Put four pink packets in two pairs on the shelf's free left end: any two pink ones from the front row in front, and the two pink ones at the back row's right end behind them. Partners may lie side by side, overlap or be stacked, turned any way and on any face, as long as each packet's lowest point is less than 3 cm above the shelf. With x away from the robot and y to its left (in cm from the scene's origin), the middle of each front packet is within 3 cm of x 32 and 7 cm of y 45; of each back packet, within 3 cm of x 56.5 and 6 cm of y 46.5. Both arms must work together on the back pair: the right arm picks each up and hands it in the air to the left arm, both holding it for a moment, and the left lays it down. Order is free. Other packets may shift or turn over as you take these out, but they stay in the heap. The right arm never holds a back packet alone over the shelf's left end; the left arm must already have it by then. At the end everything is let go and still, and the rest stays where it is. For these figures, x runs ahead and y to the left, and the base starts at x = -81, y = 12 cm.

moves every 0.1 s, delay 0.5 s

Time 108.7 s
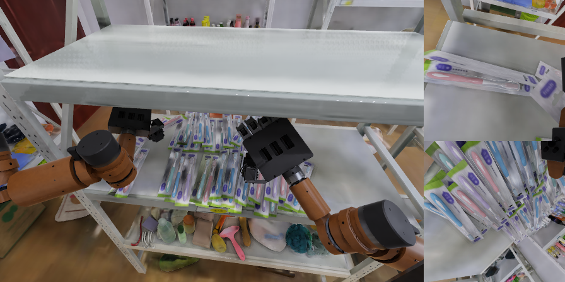C542 R528609366501578562489562422044e626634284 L428631409491598518430481568000e374598318 E494542

L498519502
L499515500
L499511500
L499504500500500500522
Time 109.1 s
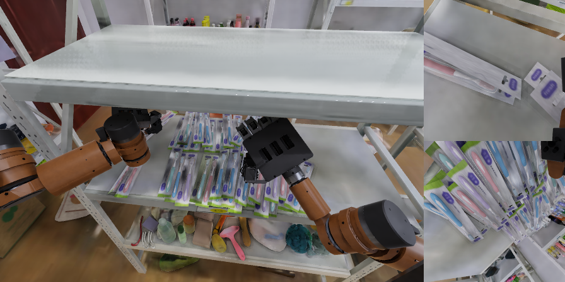C542 R528609366501578562489562422044e626634284 L422640422498599510416493554000e387596317 E494542

L500499499500500500522
L500496500500500500521
L500494500500500500508
L500496500
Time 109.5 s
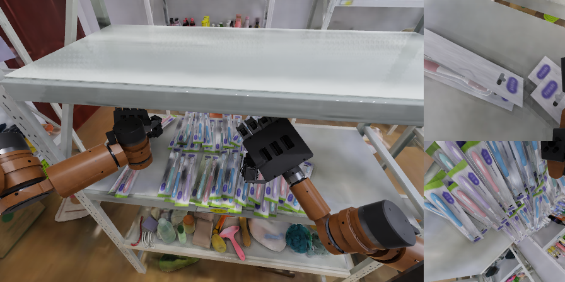C542 R528609366501578562489562422044e626634284 L421646423498600510416493553000e390596316 E494542

hold
hold
hold
L501491497500500500506
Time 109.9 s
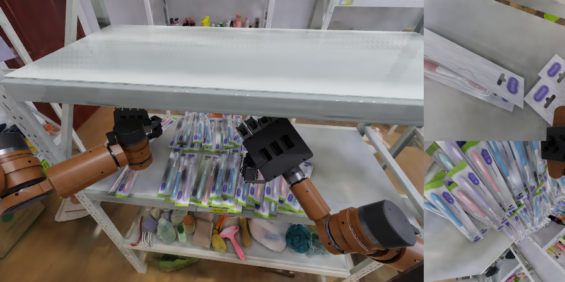C542 R528609366501578562489562422044e626634284 L421646423498600510416493554031e390596316 E494542

L502483495500500500506
L507474488501503501510
L511468480502506503509
L517472469504513507505
L522477460506519510500
